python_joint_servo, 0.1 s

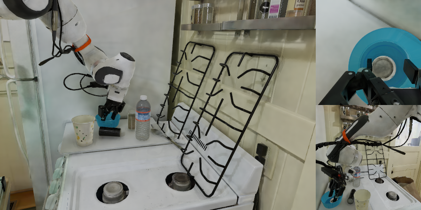R joints 36 31 -1 -106 34 136 77, 500 436 44, -16 36 -92, 92 39 -1, 55. Camera 255 -537 460, 44 84 -32, 89 -45 5
arm.servo_j([0.627, 0.548, -0.014, -1.842, 0.601, 2.377, 1.337])
arm.gripper.move(0.055)

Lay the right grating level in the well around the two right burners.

arm.servo_j([0.631, 0.400, -0.039, -1.902, 0.602, 2.326, 1.386])
arm.gripper.move(0.039)
